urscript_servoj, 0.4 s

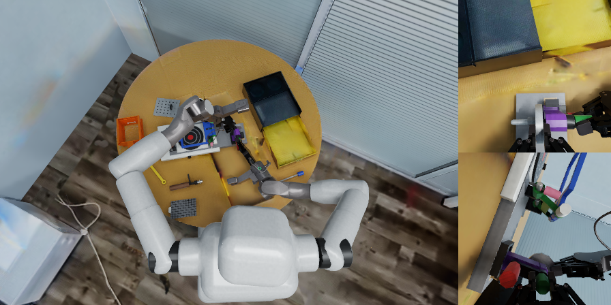R joints 53 38 -107 -104 -46 52 -6, 466 0 93, 87 47 -12, -6 35 93, 17. L joints -89 28 100 -74 -53 36 -44, 526 18 120, 11 -50 -86, -98 -18 -2, 10. Camera 38 52 1227, 31 -1 -95, -2 -100 0
servoj([0.9276, 0.6702, -1.8635, -1.8162, -0.8001, 0.9159, -0.1131]) # right
rq_move(194) # right
servoj([-1.5607, 0.4883, 1.7525, -1.2925, -0.9331, 0.6323, -0.7627]) # left
rq_move(220) # left

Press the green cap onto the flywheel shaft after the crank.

servoj([0.8900, 0.6780, -1.8171, -1.8152, -0.8495, 0.8938, -0.0803]) # right
rq_move(255) # right
servoj([-1.4919, 0.5810, 1.7162, -1.3460, -0.9602, 0.5043, -0.7236]) # left
rq_move(255) # left
